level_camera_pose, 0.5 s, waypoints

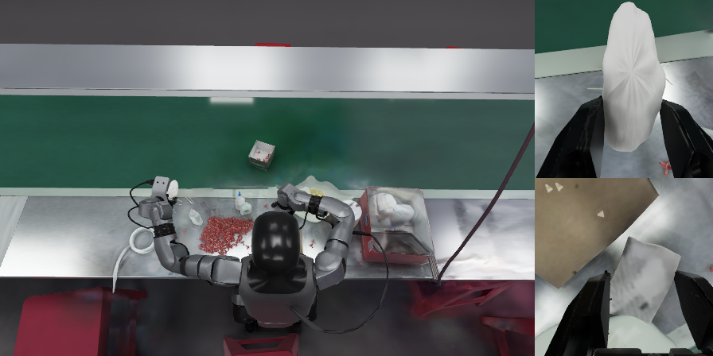R 65 1129 438, -7 99 -10, -76 1 65, 47. L -344 1060 482, 8 82 57, 99 0 -14, 38. Camera 1167, 1 88 47, 100 -1 0
R516782359493599490424501565047 L414765370508582557599500486038

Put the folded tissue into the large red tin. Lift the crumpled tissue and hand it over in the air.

R541764359475596492466499594022 L452750371549573548571498430013
